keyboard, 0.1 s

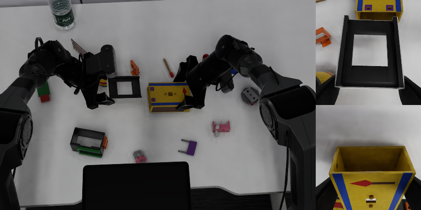R 60 1106 584, -51 86 -6, 11 0 -99, 72. L -126 1059 573, 51 86 11, 12 5 -99, 65. Camera 1144, 0 89 45, 100 0 0

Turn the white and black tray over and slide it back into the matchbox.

R> x12 L> x12
